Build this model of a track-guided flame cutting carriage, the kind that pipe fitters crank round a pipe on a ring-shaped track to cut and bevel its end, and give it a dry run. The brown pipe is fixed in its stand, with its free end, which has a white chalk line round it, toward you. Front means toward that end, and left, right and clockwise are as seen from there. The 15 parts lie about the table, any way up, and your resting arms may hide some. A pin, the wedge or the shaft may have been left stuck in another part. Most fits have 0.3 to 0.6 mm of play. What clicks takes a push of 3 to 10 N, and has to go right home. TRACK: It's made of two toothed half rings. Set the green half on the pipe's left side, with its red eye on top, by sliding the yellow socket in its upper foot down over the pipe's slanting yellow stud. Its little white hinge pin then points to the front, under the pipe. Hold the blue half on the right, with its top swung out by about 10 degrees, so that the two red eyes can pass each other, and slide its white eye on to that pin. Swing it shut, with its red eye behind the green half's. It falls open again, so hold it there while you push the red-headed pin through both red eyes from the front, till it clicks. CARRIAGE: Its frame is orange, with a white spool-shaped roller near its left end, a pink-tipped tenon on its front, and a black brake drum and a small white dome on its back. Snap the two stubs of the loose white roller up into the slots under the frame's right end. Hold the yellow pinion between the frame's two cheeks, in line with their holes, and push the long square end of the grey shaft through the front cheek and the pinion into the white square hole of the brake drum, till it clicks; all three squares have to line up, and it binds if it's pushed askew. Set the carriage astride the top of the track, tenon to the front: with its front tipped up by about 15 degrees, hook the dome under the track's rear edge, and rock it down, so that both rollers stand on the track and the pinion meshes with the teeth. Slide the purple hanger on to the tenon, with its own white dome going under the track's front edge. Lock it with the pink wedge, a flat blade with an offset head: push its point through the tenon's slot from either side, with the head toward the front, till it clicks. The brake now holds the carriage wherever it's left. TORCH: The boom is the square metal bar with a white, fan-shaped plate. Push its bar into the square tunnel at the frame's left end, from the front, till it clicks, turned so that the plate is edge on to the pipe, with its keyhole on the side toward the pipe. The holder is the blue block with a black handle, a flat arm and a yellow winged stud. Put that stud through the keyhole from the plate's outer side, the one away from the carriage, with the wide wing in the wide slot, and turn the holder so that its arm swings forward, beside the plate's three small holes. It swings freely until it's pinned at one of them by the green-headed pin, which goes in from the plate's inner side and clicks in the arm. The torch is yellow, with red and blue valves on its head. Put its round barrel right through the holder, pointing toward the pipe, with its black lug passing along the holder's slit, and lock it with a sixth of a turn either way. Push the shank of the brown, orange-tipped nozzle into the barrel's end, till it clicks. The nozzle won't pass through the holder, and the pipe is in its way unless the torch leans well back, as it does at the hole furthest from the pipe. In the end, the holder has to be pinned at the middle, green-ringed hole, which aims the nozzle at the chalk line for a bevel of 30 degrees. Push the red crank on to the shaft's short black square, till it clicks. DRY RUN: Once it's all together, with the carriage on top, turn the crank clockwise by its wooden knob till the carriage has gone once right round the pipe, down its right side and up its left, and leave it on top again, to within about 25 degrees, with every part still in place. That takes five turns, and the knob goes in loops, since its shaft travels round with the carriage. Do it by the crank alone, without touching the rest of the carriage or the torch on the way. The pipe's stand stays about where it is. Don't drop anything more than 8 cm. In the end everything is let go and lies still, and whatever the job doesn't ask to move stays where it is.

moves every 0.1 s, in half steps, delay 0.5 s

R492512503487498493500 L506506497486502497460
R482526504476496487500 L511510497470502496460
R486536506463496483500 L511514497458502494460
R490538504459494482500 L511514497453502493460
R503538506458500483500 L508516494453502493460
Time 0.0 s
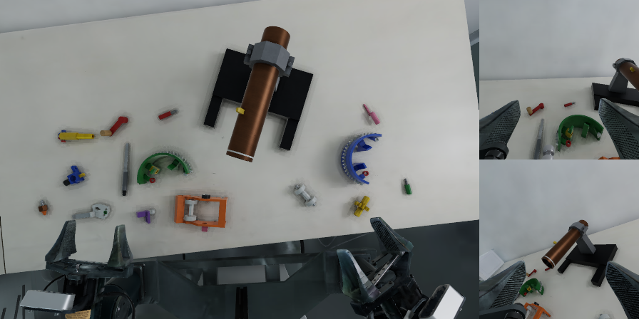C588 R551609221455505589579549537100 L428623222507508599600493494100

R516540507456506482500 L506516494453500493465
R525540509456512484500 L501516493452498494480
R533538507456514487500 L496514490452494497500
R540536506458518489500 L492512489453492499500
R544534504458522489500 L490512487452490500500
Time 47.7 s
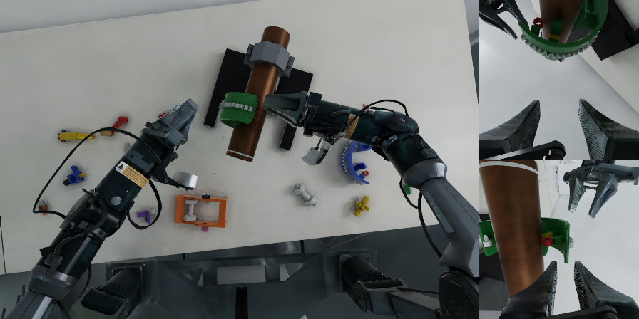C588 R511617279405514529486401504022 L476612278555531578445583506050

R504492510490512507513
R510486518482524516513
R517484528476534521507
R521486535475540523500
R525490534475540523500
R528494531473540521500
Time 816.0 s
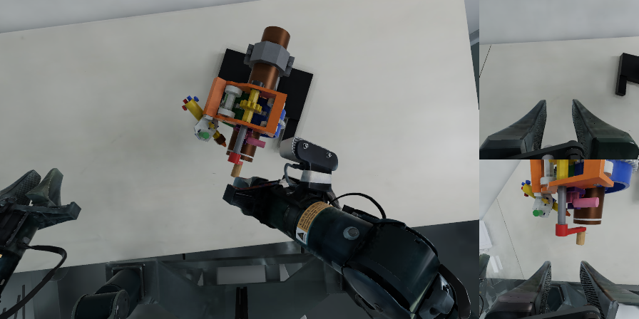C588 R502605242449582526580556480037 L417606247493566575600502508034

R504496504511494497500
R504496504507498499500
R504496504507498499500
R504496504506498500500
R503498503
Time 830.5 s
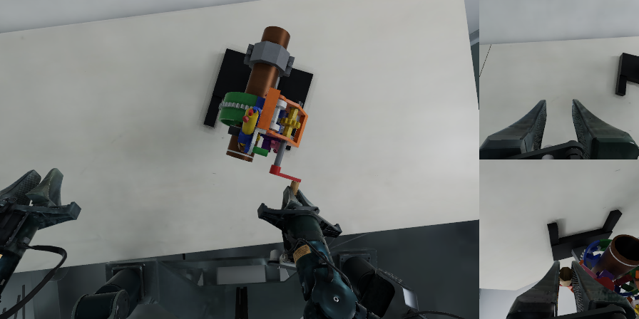C588 R524631236494581559408473529015 L417606247493566575600502508034

R482506510504496501490
R480504511506496503490
R480504511506496503490
R479504510506498503490
R477504511506496503490
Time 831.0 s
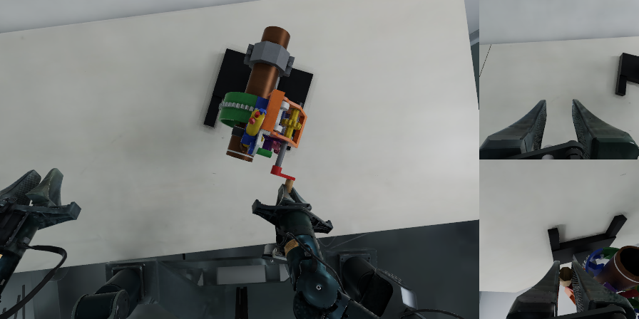C588 R522637237496581558408475530015 L417606247493566575600502508034

R477502511506496503490
R482498510506496503490
R486492508506496503490
R487490507506498503490
R487490507506498503490
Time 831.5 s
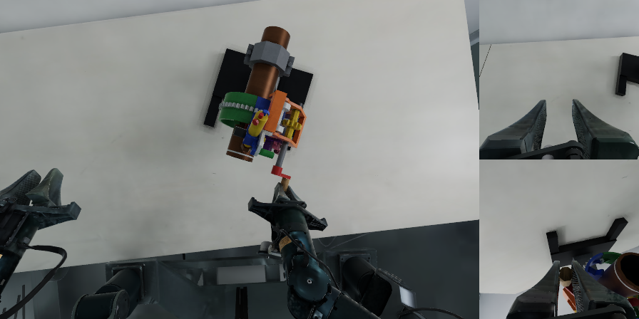C588 R521639237497581558408475530015 L417606247493566575600502508034

R487490507506496503490
R489490506506496503490
R492490506
R492490506
R493492504
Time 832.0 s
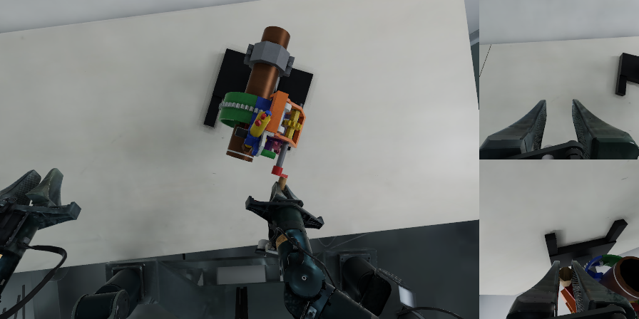C588 R519641238497581558408475530015 L417606247493566575600502508034

R493492504
R494494503
R494494503
R496496501
R496496501
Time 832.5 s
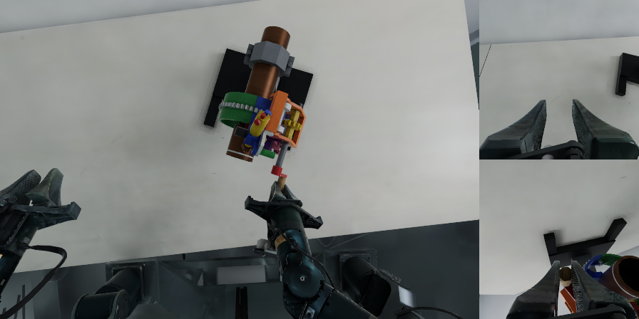C588 R519641238497581559408474530015 L417606247493566575600502508034

R497496500
R497496500
R497496500
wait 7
R494500503
R492504503
R484506504
R480508506
R477508506
R476506507
R476504507
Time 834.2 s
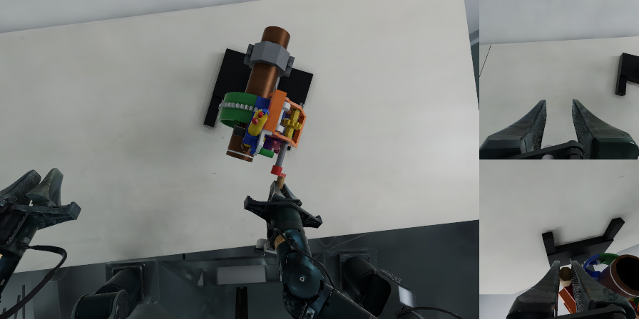C588 R518641238496580560408474529015 L417606247493566575600502508034

R479502507
R480500506
R482500507
R483498506
R484496504
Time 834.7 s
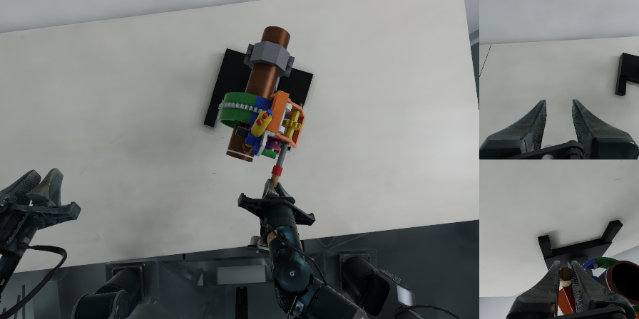C588 R515643239496580559408474529015 L417606247493566575600502508034

R489494503
R494496503
R500498500499504493490
R510506496496506490490
R517514494494508489490
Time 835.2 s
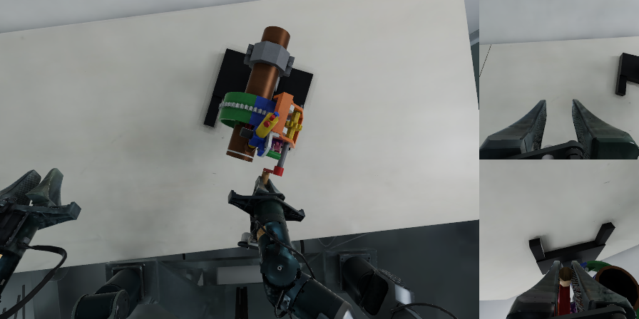C588 R510643241494580560408472528015 L417606247493566575600502508034

R516518496493506487490
R514516494494504486490
R513512496496504487490
R513510496496504487490
R513508496494502489490
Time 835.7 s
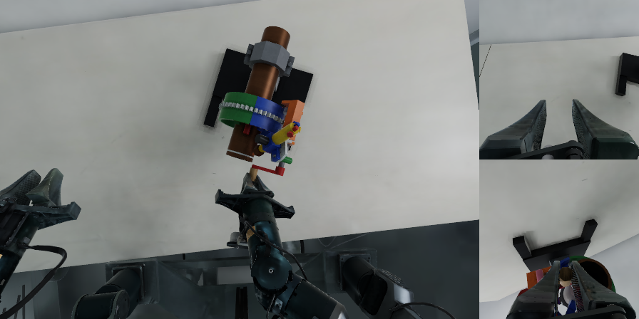C588 R503638243489578562409467525015 L417606247493566575600502508034

R513506496494500489490
R510504496496500490490
R508502497496500490490
R508500497496500490490
R508498497497500492490
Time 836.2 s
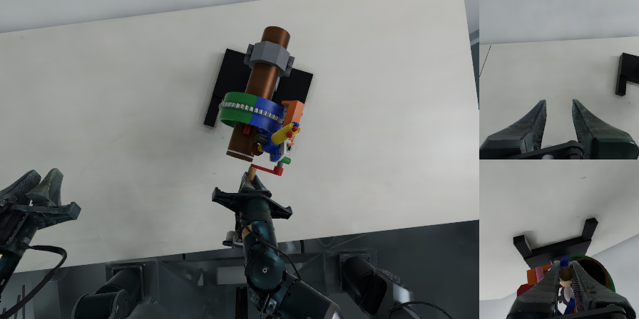C588 R502637244491578562409468527015 L417606247493566575600502508034

R508494497497498492490
R508490497499498493490
R510486496499498493490
R513482496
R517478494
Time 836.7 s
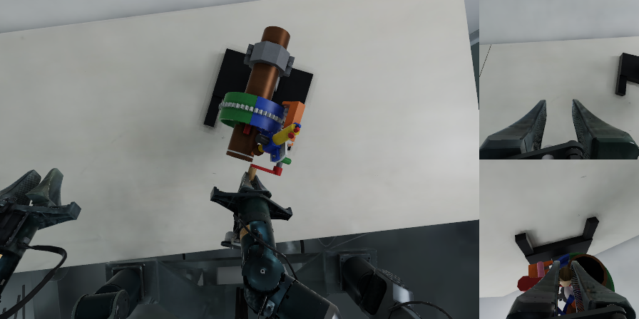C588 R502636244493579561409470529015 L417606247493566575600502508034

R521474493
R525474492
R531476492
R535480490
R542486489
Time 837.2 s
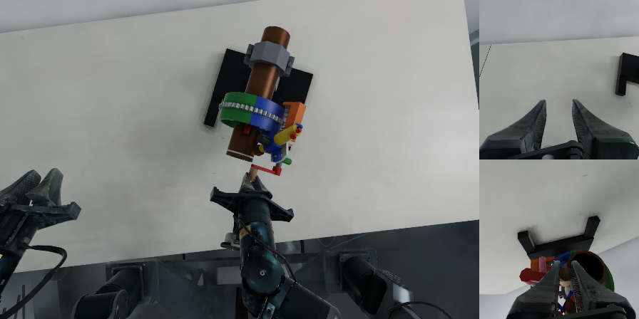C588 R503634243495580560408472529015 L417606247493566575600502508034

R547492487
R551498486499498493490
R554502486499500493490
R555510485499500493490
R558516485499502493490
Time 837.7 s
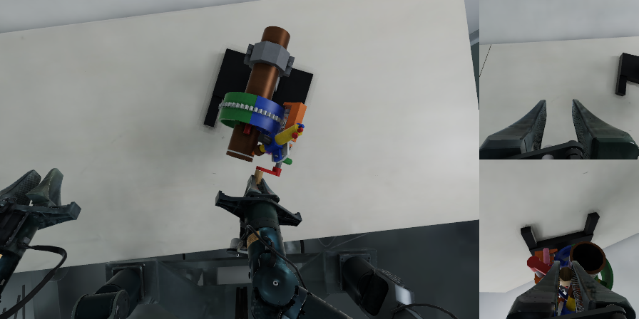C588 R506630242494580560409471529015 L417606247493566575600502508034

R559524483497504492490
R562532483496506490490
R561540482493506487490
R562548480493508484490
R562556480492510483490
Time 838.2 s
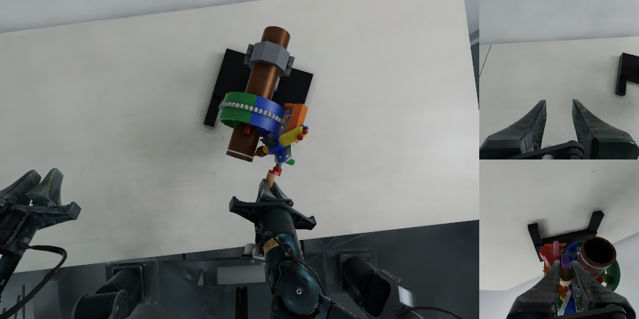C588 R512629240492579560408471526015 L417606247493566575600502508034

R561564479490510484490
R558572479490512484490
R557580480489512483490
R552584482489514483490
R548590483489512483490
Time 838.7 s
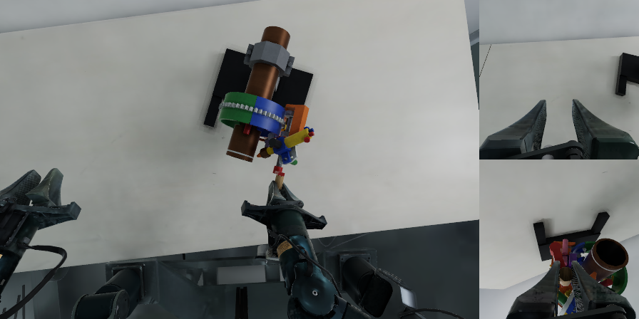C588 R517631239491578562407472522015 L417606247493566575600502508034

R540590486489510486490
R528584489490508487490
R517570492493506493490
R511550494494506497490
R507538496494506500490
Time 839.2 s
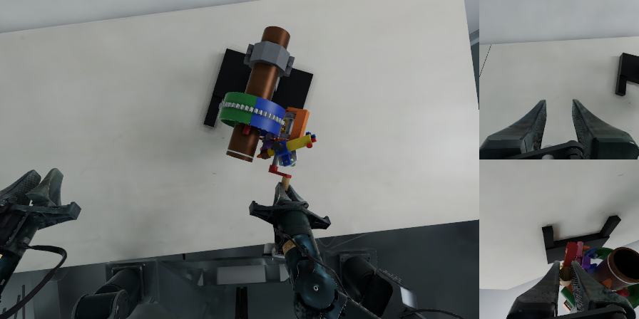C588 R521638238494579562406475524015 L417606247493566575600502508034

R504534496494506500490
R504534496496506499490
R503534497496506499490
R503532497496506499490
R503528497497506500490
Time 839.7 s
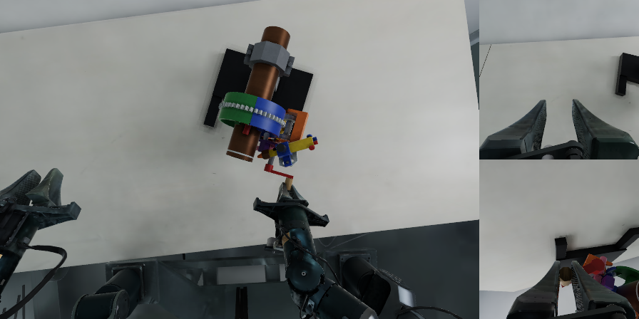C588 R524649237500580560405481526015 L417606247493566575600502508034

R506520497
R506514497
R507510496
R508510497
R508510497
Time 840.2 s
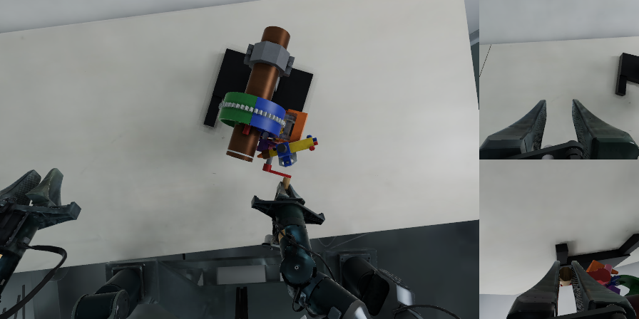C588 R524653237501581559405482526015 L417606247493566575600502508034

R508510497
R508510497
R508508497
R508508497
R508508497
R508508497
R508508497
R508508497
R508508497
R508508497
R508508497
R508508497
R508508497
R508508497
R508508497
R508508497
R508508497
R508508497
R506514497
R503520497
R497528500
R493534501
R484538504
R480540506
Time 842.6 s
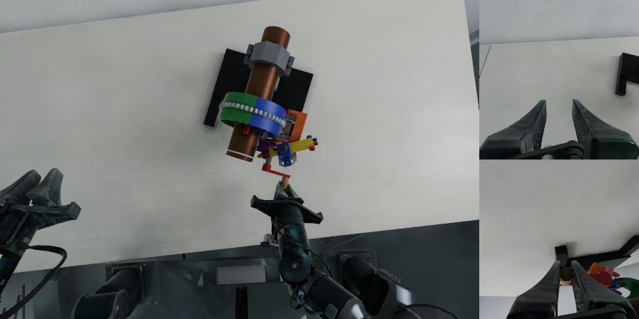C588 R523654237501581559405482527015 L417606247493566575600502508034

R475536508
R472532508
R467528510
R467522510
R469516511
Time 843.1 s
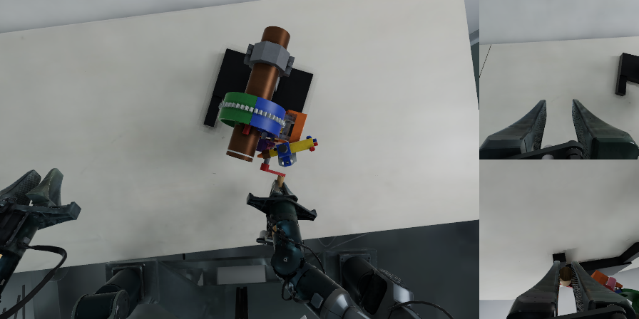C588 R521659238501581558405482526015 L417606247493566575600502508034

R472512511
R477508511503506497490
R480504511501506496490
R484500510501506496490
R490498510501506493490
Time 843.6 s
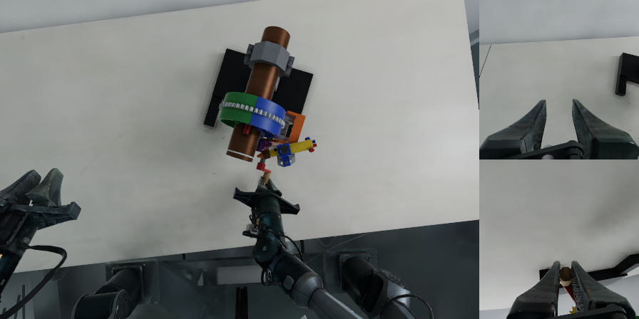C588 R512667240500582557406481527015 L417606247493566575600502508034

R497496508503508492490
R504496507501508490490
R513498504501510487490
R518502501500510486490
R523504500500512486490
